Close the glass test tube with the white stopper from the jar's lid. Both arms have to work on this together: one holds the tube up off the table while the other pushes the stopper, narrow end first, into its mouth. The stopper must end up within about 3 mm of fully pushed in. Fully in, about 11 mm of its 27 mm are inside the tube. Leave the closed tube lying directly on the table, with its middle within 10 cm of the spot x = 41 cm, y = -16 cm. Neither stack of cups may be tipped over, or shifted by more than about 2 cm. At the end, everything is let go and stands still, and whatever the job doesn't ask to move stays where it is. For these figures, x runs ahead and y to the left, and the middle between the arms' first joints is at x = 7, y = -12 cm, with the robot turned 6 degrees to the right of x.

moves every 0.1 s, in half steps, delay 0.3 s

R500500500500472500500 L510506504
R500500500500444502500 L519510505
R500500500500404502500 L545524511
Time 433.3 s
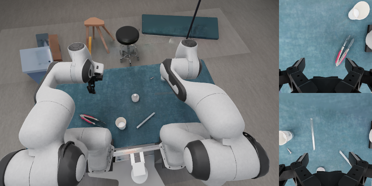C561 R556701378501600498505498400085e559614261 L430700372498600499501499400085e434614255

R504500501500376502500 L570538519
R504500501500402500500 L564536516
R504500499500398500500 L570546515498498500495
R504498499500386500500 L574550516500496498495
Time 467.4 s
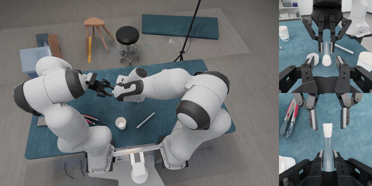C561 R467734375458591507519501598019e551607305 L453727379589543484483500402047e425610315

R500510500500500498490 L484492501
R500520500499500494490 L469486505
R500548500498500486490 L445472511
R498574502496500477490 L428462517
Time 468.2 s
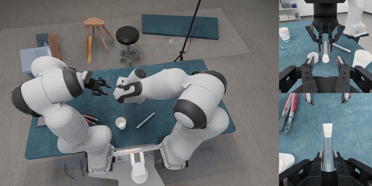C561 R469739374464593506519501598019e548607307 L445723380589542483481501402047e423610314

R482594513494502465490 L449462516
R480592509492500464490 L453464515
R482582511491502466490 L461470514
R484572514494502473490 L472478512
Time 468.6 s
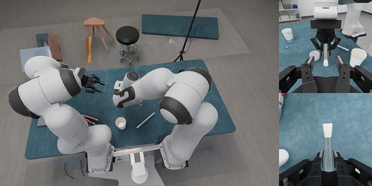C561 R470752374480598504519500598019e536611311 L435716382589542484481502402047e421610314

R486562514495502479490 L484486510
R488552512497500483490 L491492509
R488544510496500487490 L495494507
R489538508496500489490 L497496506
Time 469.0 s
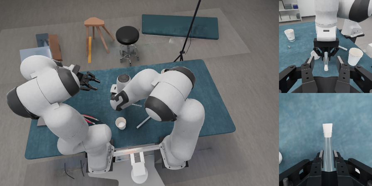C561 R470761374492600501519500598019e526615315 L429712383589542484481502402047e420610314

R489528506497500491490 L497496506
R489526506497502493490 L499498504
R487526504497502493490
R488528502
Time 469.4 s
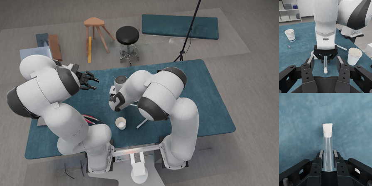C561 R470767375497600500519500598019e520618317 L428711383589542483481501402047e420611314

R488528502
R488524500
R486518500
R486514502
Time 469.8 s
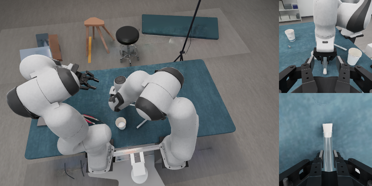C561 R470769375499600500519500598019e518620317 L428710383589542483481501402047e420611314

R484512501
R484512499
R488512500
R492510499
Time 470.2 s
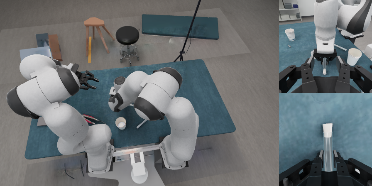C561 R470770375500600500519500598019e517620318 L428710384589542483482499402047e420611314

R496506499
hold
R501504496
R503504496
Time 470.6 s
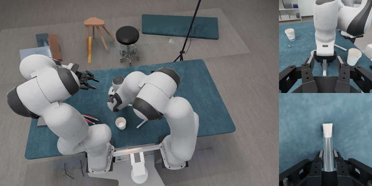C561 R468771375500600500520500598019e516621318 L428710384589542483482499402047e420611314

R503504496
R503502496
R503502496500498500528
R503502496500498500528
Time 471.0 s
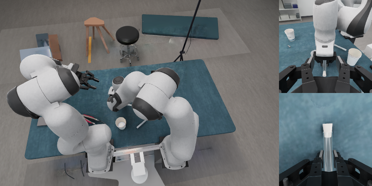C561 R468771376500600499520501598019e515622318 L428710384589542483481499402047e420611314

R503502496500498500528
R502500500500498500520
R499494504502498502511
R499492506
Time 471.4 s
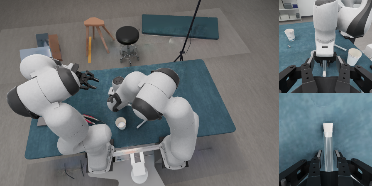C561 R468772375500600499520501598031e515622318 L428710384589542483481499402047e420611314

R499492506
R499492506
R499492506
R499492506
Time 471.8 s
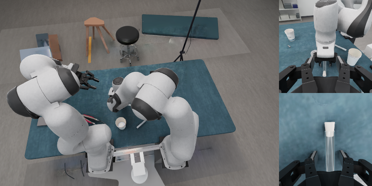C561 R468773374501600499520501598047e514622318 L428710384589542483481499402047e420611314

R499492504
R502494502
R502496500
R502484498
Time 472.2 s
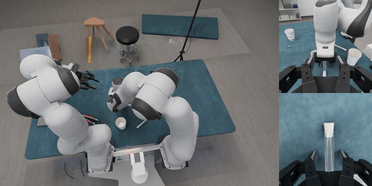C561 R468772375500600499519501598047e515622318 L428710384589542483481499402047e420611314

R503470496
R503432494
R506398491
R508372485
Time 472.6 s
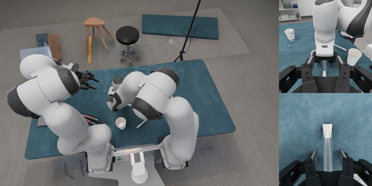C561 R467771376499600500520500598047e516621318 L428710384589542483481499402047e420611314

R511358480
R514380476
R516410476497502495500
R518452479497504493500
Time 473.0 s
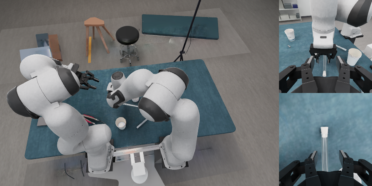C561 R466758378498600501518499598047e523616315 L428710384589542483481499402047e420611314

R519482481499504492500
R517502484499502492500
R516508488499502492500
R514506490499502492500
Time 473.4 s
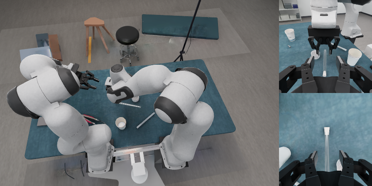C561 R466743377496600500519501598047e535611311 L428710384589542483481500402047e420611314

R511504492501502492500
R509502493501502494500
R505502495
hold
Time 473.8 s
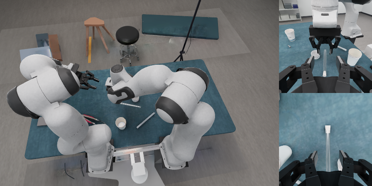C561 R467744376498600499519501598047e536610311 L428710384589542483481500402047e420611314

hold
hold
hold
hold
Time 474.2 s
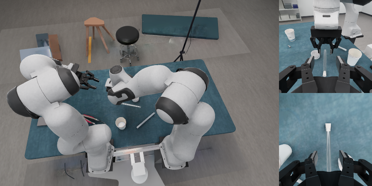C561 R468744375500600500520500598047e536610311 L428710384589542483481500402047e420611314

hold
hold
hold
hold
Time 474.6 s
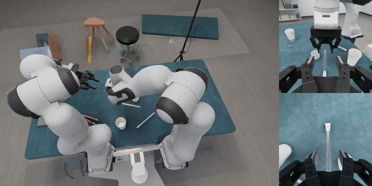C561 R468744375500600500520500598047e536610311 L428710384589542483481500402047e420611314

hold
hold
hold
hold
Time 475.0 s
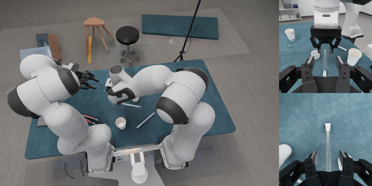C561 R468744375500600500520500598047e536610311 L428710384589542483482500402047e420611314

hold
hold
hold
hold
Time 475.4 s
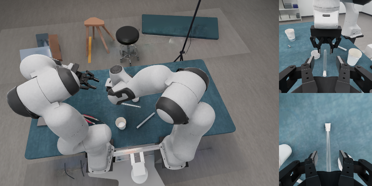C561 R468744375500600500520500598047e536610311 L428710384589542483482500402047e420611314

done
